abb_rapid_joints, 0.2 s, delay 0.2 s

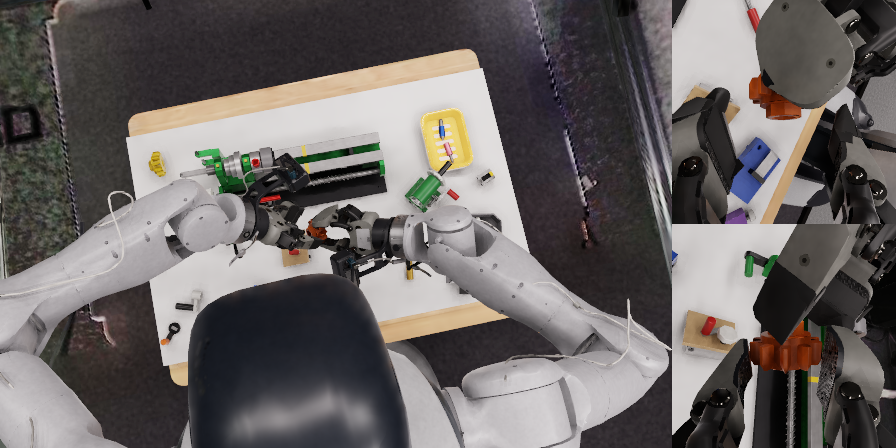R joints -83 -38 56 -114 -104 -31 -11, 318 -56 200, 29 86 -42, 80 2 60, 45. L joints 12 -54 7 -100 -10 -3 -41, 319 -31 213, -13 -65 -75, -75 -43 51, 59. Camera 155 -49 1361, 14 -3 -99, -20 -98 0
T_ROB_R: MoveAbsJ [-83.3,-37.9,56.0,-114.3,-104.2,-31.4,-10.5], vmax, fine, tool0;
T_ROB_R: g_MoveTo 44.7;
T_ROB_L: MoveAbsJ [11.9,-54.2,6.9,-100.0,-10.4,-3.2,-41.4], vmax, fine, tool0;
T_ROB_L: g_MoveTo 59.0;

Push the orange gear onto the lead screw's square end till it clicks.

T_ROB_R: g_MoveTo 0.0;
T_ROB_L: MoveAbsJ [12.6,-55.5,7.2,-99.0,-9.8,-2.9,-40.7], vmax, fine, tool0;
T_ROB_L: g_MoveTo 59.2;
